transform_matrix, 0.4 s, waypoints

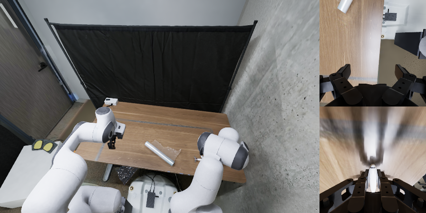R 395 -475 30, -1 55 -84, -100 -3 0, 16. L 332 260 315, 0 1 -100, -100 -1 0, 85. Camera -90 -57 1151, 69 4 -72, 9 -100 3
right matrix: 0.025 -1.000 -0.015 0.395 -0.836 -0.029 0.547 -0.475 -0.548 -0.001 -0.837 0.030; gripper: 0.016
left matrix: 0.013 -1.000 0.004 0.332 -1.000 -0.013 0.013 0.260 -0.013 -0.004 -1.000 0.315; gripper: 0.085

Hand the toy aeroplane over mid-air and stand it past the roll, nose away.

right matrix: 0.035 -0.999 -0.022 0.395 -0.837 -0.041 0.546 -0.436 -0.546 -0.001 -0.838 0.095; gripper: 0.000
